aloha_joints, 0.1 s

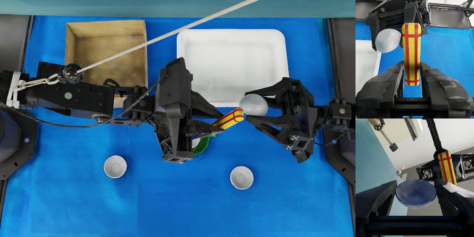R joints -5 -25 75 1 -50 -157, 31 -140 214, 10 99 1, -91 9 39, 53. L joints -2 0 20 -2 4 -3, -14 -65 252, -2 -91 -42, -100 -1 7, 21. Camera -167 5 798, 28 0 -96, 2 -100 0
[-0.027, 0.002, 0.353, -0.027, 0.075, -0.057, 0.30, -0.082, -0.437, 1.310, 0.013, -0.874, -2.740, 0.76]

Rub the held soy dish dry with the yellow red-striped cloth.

[-0.064, -0.043, 0.379, -0.006, 0.199, -0.116, 0.00, -0.080, -0.440, 1.313, 0.022, -0.862, -2.388, 0.18]
